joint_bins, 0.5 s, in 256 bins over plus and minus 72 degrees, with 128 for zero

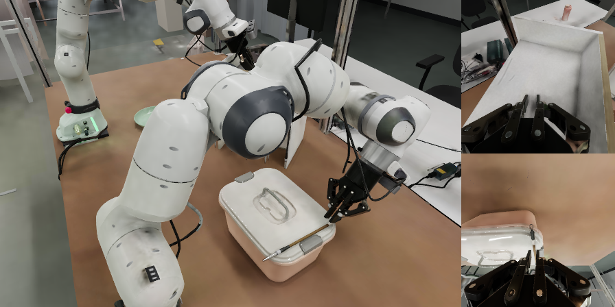R joints 4 26 -7 -95 0 85 -5, 494 -546 205, -58 -3 -82, 6 -100 -1, 15. L joints -9 20 -31 -101 19 148 -13, 630 93 333, 42 -30 -86, -56 -83 1, 23. Camera -12 -938 878, 36 70 -62, 89 -46 -1

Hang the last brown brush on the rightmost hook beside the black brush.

128 131 128 127 128 132 128 45 128 128 128 128 128 128 128 67
